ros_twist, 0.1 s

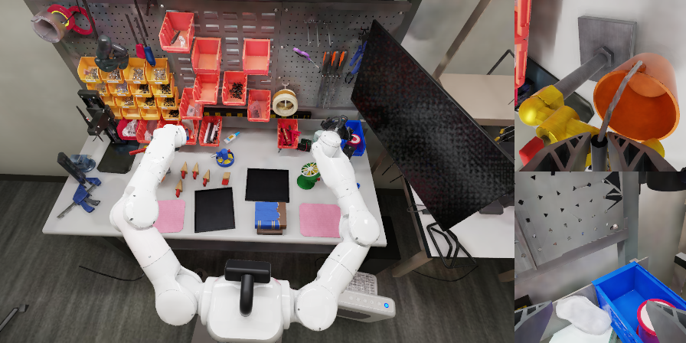R 756 -356 281, 82 -38 -42, -46 -88 -11, 66. L 565 475 203, 23 52 -82, -80 -39 -46, 11. Camera -113 -34 1198, 54 3 -84, 7 -100 1

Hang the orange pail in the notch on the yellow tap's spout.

right_twist: {linear: {x: 0.000, y: 0.000, z: 0.000}, angular: {x: 0.00, y: 0.00, z: 0.00}}
right_gripper: {position: 0.066}
left_twist: {linear: {x: -0.002, y: 0.000, z: -0.004}, angular: {x: 0.01, y: 0.02, z: -0.02}}
left_gripper: {position: 0.026}
